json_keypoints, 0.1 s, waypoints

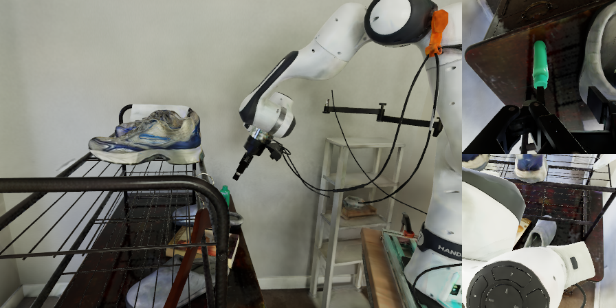R 604 -218 164, 43 6 -90, -15 99 -1, 51. Camera 301 677 512, 34 -90 -27, -93 -36 5
{"arm": {"points": [552.4, -224.7, 272.2, 608.9, -252.8, 164.2, 598.5, -182.8, 163.7]}}

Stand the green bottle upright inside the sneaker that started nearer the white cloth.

{"arm": {"points": [569.2, -238.7, 260.4, 625.9, -261.0, 151.2, 613.3, -191.7, 153.2]}}
